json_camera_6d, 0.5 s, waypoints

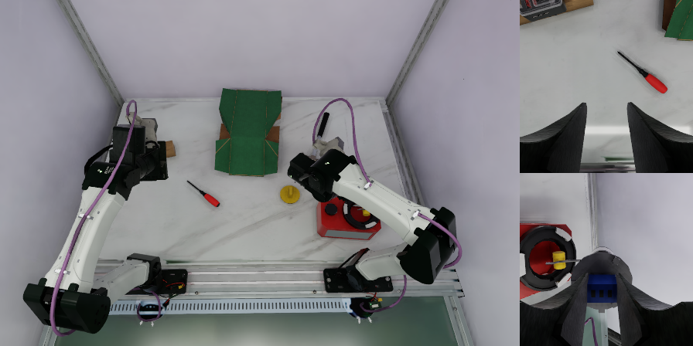R 284 34 819, 67 -20 72, 63 -37 -69, 30. L -291 -13 848, -1 -23 97, 100 -1 1, 44. Camera 960, 0 -51 -86
{"right": {"position": [0.284, 0.034, 0.819], "rotation": [-0.397, -0.910, 0.121, 0.628, -0.365, -0.688], "gripper": 0.030}, "left": {"position": [-0.291, -0.013, 0.848], "rotation": [-0.007, -0.972, -0.235, 1.000, -0.010, 0.008], "gripper": 0.044}}

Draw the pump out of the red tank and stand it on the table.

{"right": {"position": [0.291, 0.022, 0.794], "rotation": [-0.365, -0.927, 0.090, 0.679, -0.331, -0.655], "gripper": 0.000}, "left": {"position": [-0.291, -0.013, 0.848], "rotation": [-0.007, -0.972, -0.235, 1.000, -0.010, 0.008], "gripper": 0.043}}
